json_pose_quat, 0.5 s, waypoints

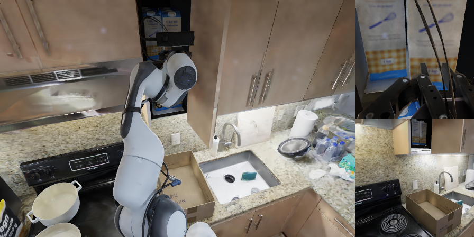R 614 20 944, 100 -4 -5, -4 -100 -2, 26. Camera -253 157 1198, 81 -15 -57, -18 -98 -1
{"arm": {"position": [0.614, 0.020, 0.944], "rotation": [0.006, 0.724, -0.020, 0.689], "gripper": 0.026}}

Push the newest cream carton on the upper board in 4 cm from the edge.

{"arm": {"position": [0.670, 0.015, 0.939], "rotation": [0.018, 0.726, -0.022, 0.687]}}
